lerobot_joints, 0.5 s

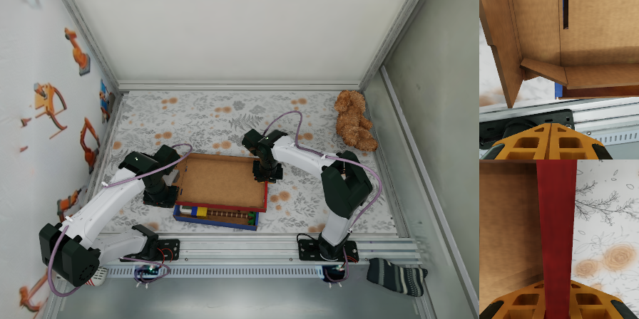R joints 43 102 74 -63 1 47, 235 -101 75, 0 -3 -100, -9 -100 3, 8. L joints -31 63 54 -83 3 -21, 122 232 129, -5 -5 -100, -13 -99 5, 0. Camera -179 -1 946, 50 0 -87, 0 -100 0
{"right_j1.pos": 43.4, "right_j2.pos": 101.7, "right_j3.pos": 73.9, "right_j4.pos": -63.3, "right_j5.pos": 1.3, "right_j6.pos": 46.8, "right_grip.pos": 9, "left_j1.pos": -30.8, "left_j2.pos": 63.2, "left_j3.pos": 54.0, "left_j4.pos": -82.8, "left_j5.pos": 2.8, "left_j6.pos": -20.9, "left_grip.pos": 0}

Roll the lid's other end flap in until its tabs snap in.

{"right_j1.pos": 43.6, "right_j2.pos": 101.8, "right_j3.pos": 73.9, "right_j4.pos": -62.6, "right_j5.pos": -0.1, "right_j6.pos": 49.0, "right_grip.pos": 0, "left_j1.pos": -31.1, "left_j2.pos": 61.8, "left_j3.pos": 47.1, "left_j4.pos": -75.8, "left_j5.pos": -0.7, "left_j6.pos": -24.2, "left_grip.pos": 0}
